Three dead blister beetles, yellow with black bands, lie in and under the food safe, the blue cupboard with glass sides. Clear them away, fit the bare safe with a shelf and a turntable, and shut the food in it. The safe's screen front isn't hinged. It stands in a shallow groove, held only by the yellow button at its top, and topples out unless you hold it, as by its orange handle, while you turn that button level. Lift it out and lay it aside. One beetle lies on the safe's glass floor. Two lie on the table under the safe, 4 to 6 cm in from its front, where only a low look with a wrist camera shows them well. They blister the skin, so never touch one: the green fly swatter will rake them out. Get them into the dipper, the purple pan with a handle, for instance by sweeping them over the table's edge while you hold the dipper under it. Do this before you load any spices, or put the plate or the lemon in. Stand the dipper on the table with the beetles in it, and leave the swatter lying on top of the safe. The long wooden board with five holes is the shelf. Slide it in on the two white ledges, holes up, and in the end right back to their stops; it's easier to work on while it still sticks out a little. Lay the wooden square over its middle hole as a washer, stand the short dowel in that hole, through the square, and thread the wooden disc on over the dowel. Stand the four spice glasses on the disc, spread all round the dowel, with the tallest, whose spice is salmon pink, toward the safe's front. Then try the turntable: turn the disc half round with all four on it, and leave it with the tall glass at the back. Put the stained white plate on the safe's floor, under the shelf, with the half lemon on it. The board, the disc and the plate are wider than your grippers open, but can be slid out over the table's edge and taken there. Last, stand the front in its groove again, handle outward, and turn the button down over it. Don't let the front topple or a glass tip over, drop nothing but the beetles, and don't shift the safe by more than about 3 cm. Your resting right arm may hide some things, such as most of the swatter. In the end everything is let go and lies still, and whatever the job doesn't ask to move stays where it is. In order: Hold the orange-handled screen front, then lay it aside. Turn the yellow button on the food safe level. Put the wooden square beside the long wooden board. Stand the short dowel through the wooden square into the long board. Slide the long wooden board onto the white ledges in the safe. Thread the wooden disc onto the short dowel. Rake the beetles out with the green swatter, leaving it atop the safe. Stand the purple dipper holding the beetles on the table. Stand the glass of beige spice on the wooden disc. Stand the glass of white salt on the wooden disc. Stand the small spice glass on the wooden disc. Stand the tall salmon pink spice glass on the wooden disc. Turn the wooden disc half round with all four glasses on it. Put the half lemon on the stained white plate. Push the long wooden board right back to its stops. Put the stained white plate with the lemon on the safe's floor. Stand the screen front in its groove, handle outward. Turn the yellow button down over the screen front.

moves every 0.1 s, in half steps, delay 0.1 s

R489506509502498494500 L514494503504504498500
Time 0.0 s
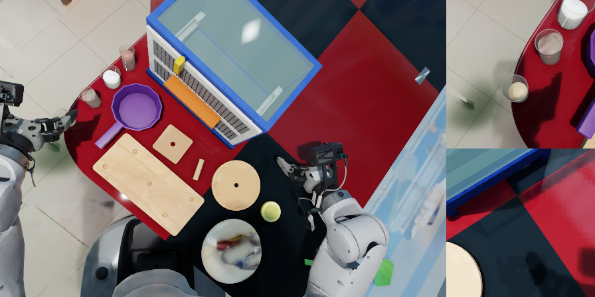C576 R588667269483558580597496524121e577655149 L440666294514561578599497485121e431657169

R479512517507496488500 L526488504506506496500
R450524527516488475500 L560476506515516493500
R432536531523484463500 L588462510523522490500
R409540508527478460460 L609454511529526488460
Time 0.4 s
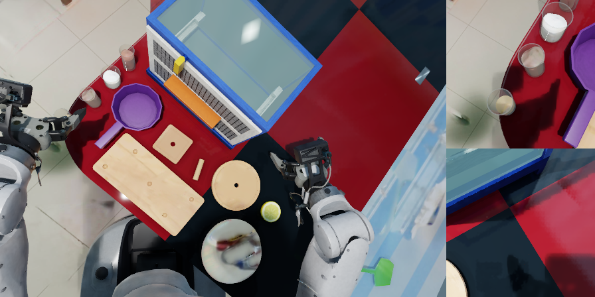C576 R583670274488553584594478527121e575654147 L448662296522553582597496477121e432657169

R403536485529476458460 L619450512531530486460
R402530461531478456460 L621452512531532486460
R403520447533480454460 L619452514531532486460
R399514447531480454466 L621450514531530486463
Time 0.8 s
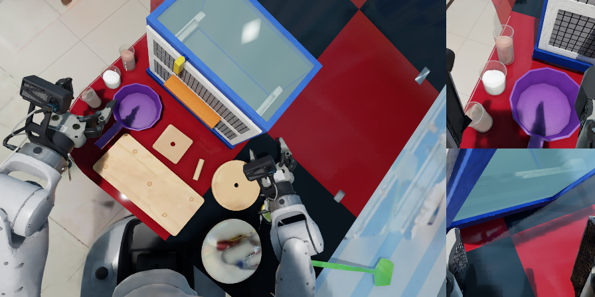C576 R567673272490533594576442529072e572649136 L471650299544530585590495456071e434657169

R397506457531482454480 L621448514531530486477
R393498483531484452494 L613452512527528486492
R388496502529486450500 L601456513525526488500
R388490532529488450500 L572470509519518493500
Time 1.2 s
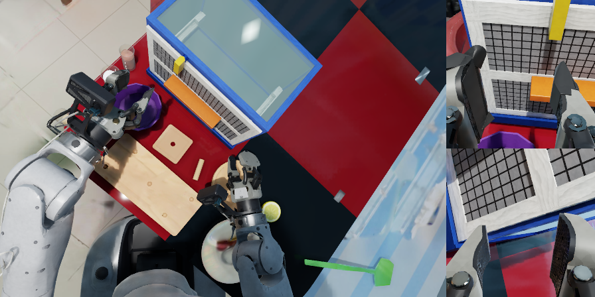C576 R548672267489514598546413518045e573644131 L495639301562507578578498438042e436658175

R386488554530488448500 L546482507512512497500
R397486569525490454500e505562605 L522494503504506498500
R407486574521492459500e564558651 L508498503
R432488558516492469500
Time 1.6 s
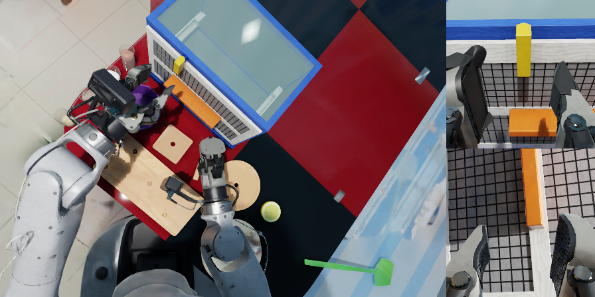C576 R528670277486502599513401503045e572654145 L503636302568500573573501432042e437658180

R453490539512492477500
R481498519505498490500e521506548
R491496507e514502523
hold
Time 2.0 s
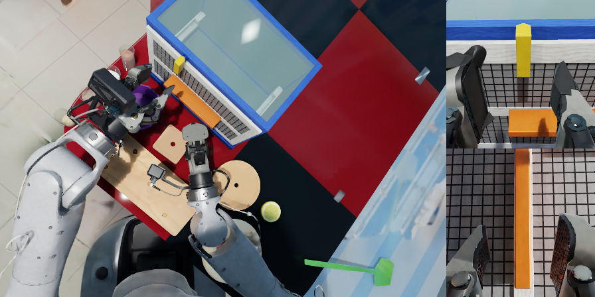C576 R520668284483497598500400497045e580658162 L503635302568500573573500432042e437658180

hold
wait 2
R499502514 L507504509
R498502530 L517506517
R498500552e512506563 L528506530
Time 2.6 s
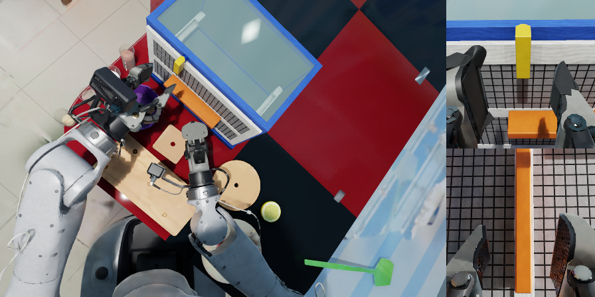C576 R520669287482497598500400497045e581659166 L505636304568501573573500432042e439658182

R499498568e515504581 L535506538
R498496562 L532506534
R497496546 L524504526
R496500524500498498460e508498533 L511502515502500500460
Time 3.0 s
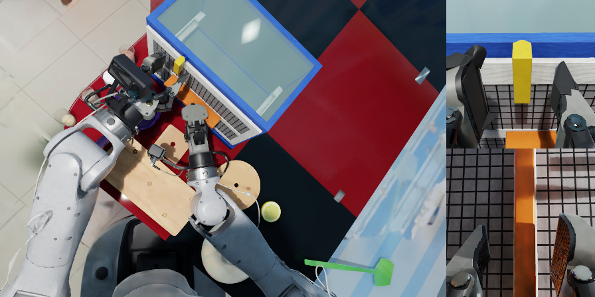C576 R520669297482497598500400497045e582659176 L510638310568500573573500432042e441657187

R499498510500500500460e513496521 L504500506502500500460
R500498502502500498468 L500500500500500500471
R498504498500500500486 L498500502500498500488
R498504498500500500486 L498500502500498500488
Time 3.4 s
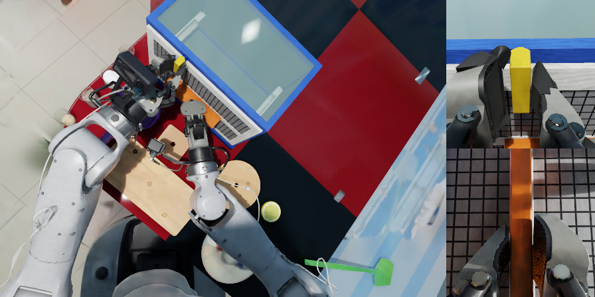C576 R520668299482497598500400496015e583659179 L511638311568500573573500432013e442657189

R498504498498498500486 L498500502500498500488
R498504498
R500504498
R500504498
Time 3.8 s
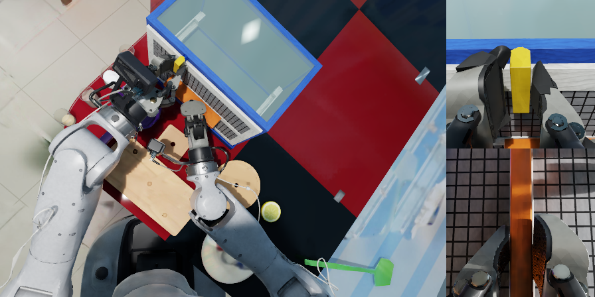C576 R520668299482497598500400497015e583659180 L511638311568500573573500432013e442657189

R500504498
R500504500
R500504500
R498504500
R500504500
R500504500
R498504498
R500504500 L498500502494500494490
R500504500 L498500502489500487490
R498504500 L498500502474498470490
R498504500 L498500502461498455490
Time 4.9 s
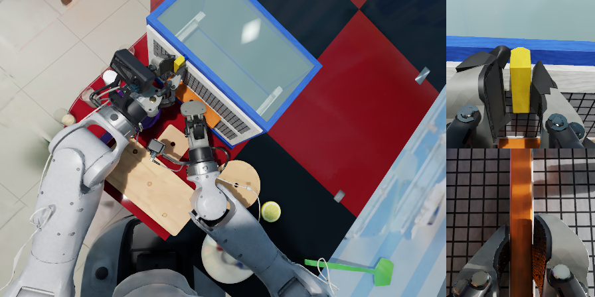C576 R520668299482497598500400497015e583659179 L511638311568500573572490432013e445657188

R500504500 L498500502450498442490
R500504500 L498500502444498436490
R500504500 L496500502442498436490e531496492
R500504500e498500500 L496500502467498462490e490502501
